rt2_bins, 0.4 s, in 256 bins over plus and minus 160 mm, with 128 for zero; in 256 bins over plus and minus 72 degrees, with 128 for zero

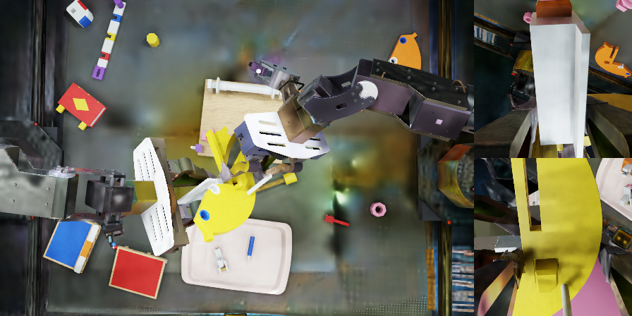R -6 -6 275, -45 62 -64, -1 -72 -69, 55. L -32 30 272, -2 -70 -71, 89 31 -33, 27. Camera -6 -4 846, 4 1 -100, 1 -100 -1

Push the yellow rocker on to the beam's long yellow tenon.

0 129 126 132 128 125 126 194 125 129 125 120 126 131 255
